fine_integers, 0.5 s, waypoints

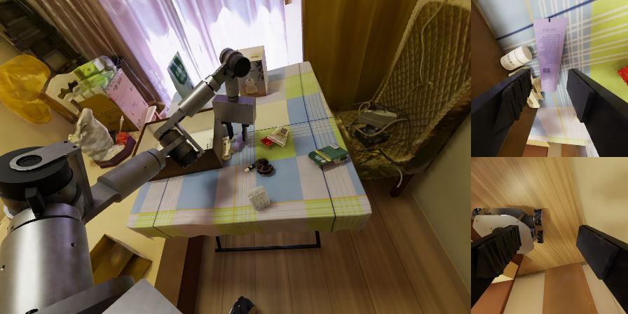R 439 -445 -1, -30 2 -95, 1 -100 -2, 72. L 709 446 54, -14 12 -98, 24 -96 -15, 45. Base. Head 35 55. Camera 291 27 596, 44 51 -74, 50 -82 -27
43916,-44485,-122,-30863,-247,4752,7189,70867,44573,5393,-29773,-3801,1803,4528,0,0,0,6046,9519

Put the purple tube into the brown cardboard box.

43919,-44480,-122,-30870,-278,4729,7189,70354,45108,2111,-29740,-3881,1759,4486,0,0,-1,6042,9521
